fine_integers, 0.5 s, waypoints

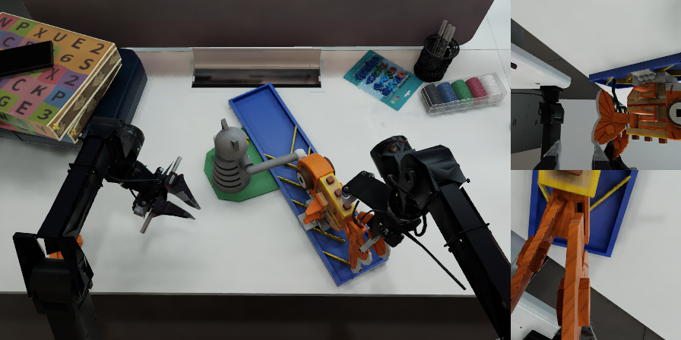R 270 -225 181, 0 -1 -100, 65 -76 0, 4. L 330 144 149, -28 -73 -62, 95 -32 -4, 19. Camera 5 1 938, 47 2 -88, 0 -100 -2
26984,-22458,18050,29374,10954,-90,428,32998,14419,14911,19922,14613,-9980,1913

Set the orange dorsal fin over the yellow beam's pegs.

26785,-22529,17954,29356,10986,-280,0,32983,14407,14930,19922,14606,-9978,2121
